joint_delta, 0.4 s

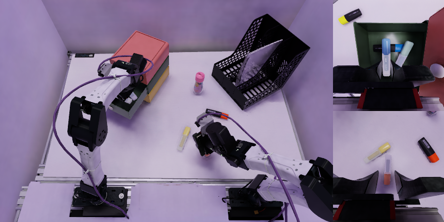R joints 46 65 24 -1 8 7, 215 -106 60, 61 43 -66, 58 -81 1, 50. L joints -20 113 96 -65 -38 -79, 403 243 127, 31 55 -77, 88 -48 2, 25. Camera -171 25 972, 50 2 -86, 1 -100 -1

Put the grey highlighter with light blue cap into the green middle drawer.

R500502500500499499499 L500504503495501502475
